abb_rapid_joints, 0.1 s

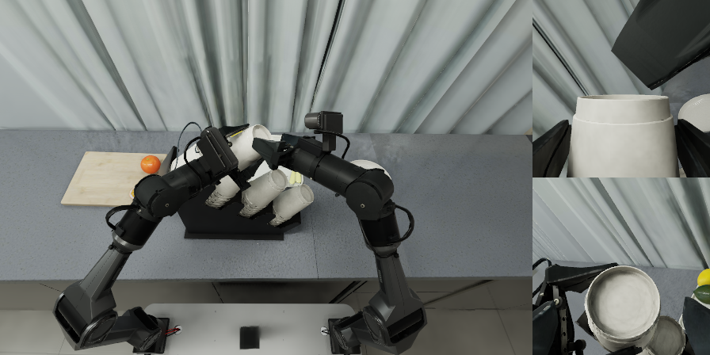R joints 25 85 -122 28 56 14, 292 -49 460, 66 72 -22, 56 -66 -50, 83. L joints -40 84 -106 -14 33 44, 308 -7 433, 68 -73 -10, -66 -54 -53, 68. Camera -82 -27 883, 56 -2 -83, 1 -100 3
T_ROB_R: MoveAbsJ [24.8,85.1,-122.0,27.8,55.7,13.9], vmax, fine, tool0;
T_ROB_R: g_MoveTo 82.8;
T_ROB_L: MoveAbsJ [-39.6,83.6,-106.2,-14.3,33.2,43.7], vmax, fine, tool0;
T_ROB_L: g_MoveTo 68.1;

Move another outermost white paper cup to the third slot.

T_ROB_R: MoveAbsJ [24.8,85.1,-122.0,27.8,55.8,13.9], vmax, fine, tool0;
T_ROB_R: g_MoveTo 83.9;
T_ROB_L: MoveAbsJ [-39.6,83.3,-106.0,-14.3,33.0,43.9], vmax, fine, tool0;
T_ROB_L: g_MoveTo 63.8;
